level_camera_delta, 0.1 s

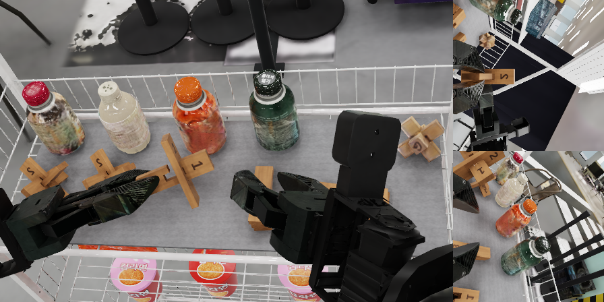R -71 598 398, -42 48 77, 85 50 15, 41. L -204 569 390, 97 -13 19, 9 -54 -84, 8. Camera 733, -16 79 59, 98 19 0

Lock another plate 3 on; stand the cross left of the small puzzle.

R492508500500508485501 L499497501517500510492
